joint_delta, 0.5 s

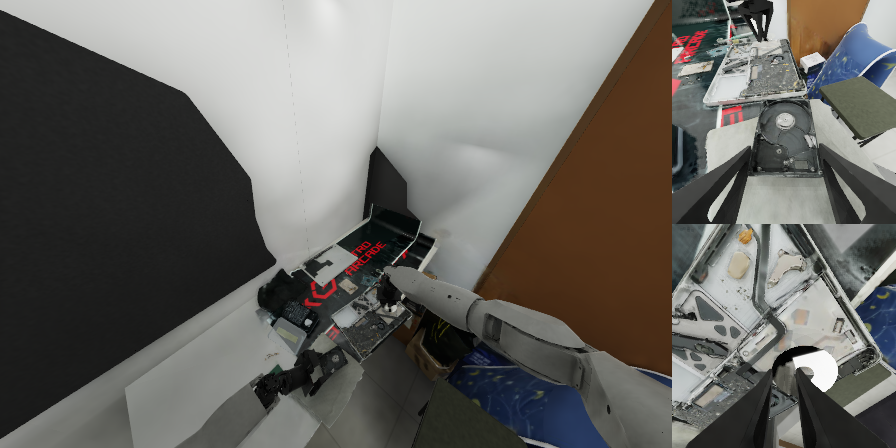R joints -57 -25 84 51 -127 -49 -49, 686 -175 59, 1 -1 -100, -9 -100 1, 25. L joints -2 44 -40 -95 20 0 21, 440 103 65, 47 -76 -46, -86 -50 -5, 70. Torso joints -157. Base. Camera 154 60 870, 83 0 -55, 0 -100 0

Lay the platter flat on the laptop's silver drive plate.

R500518521456518494532495 L451503523495514495479480 B500500500
